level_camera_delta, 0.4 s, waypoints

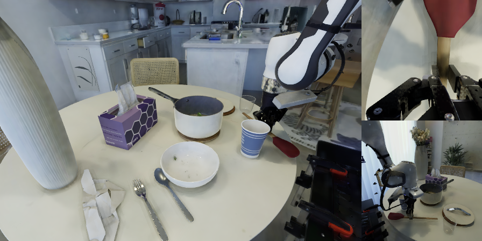R 335 396 609, 6 100 2, -96 6 -27, 16. Camera 435, -1 50 87, 100 2 0

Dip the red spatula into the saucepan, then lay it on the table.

R489522509500501501484
